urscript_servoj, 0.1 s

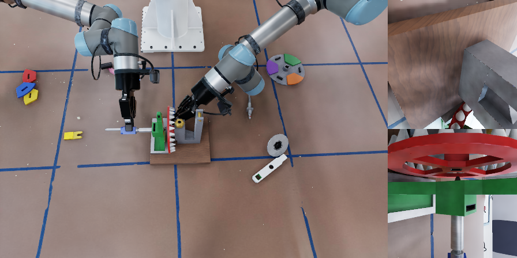R joints 16 -64 94 -62 42 -16, 513 -149 102, 86 -2 -50, 50 -2 86, 23. L joints -24 -127 -67 -173 -89 -155, 473 -11 56, 40 -72 -57, 81 -2 59, 17. Camera 863 -5 804, -43 7 -90, 7 100 4
servoj([0.2862, -1.1226, 1.6467, -1.0851, 0.7297, -0.2727]) # right
rq_move(189) # right
servoj([-0.4236, -2.2213, -1.1752, -3.0166, -1.5574, -2.6982]) # left
rq_move(204) # left

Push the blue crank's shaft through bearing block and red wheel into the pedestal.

servoj([0.2837, -1.1159, 1.6434, -1.0898, 0.7274, -0.2697]) # right
rq_move(254) # right
rq_move(255) # left
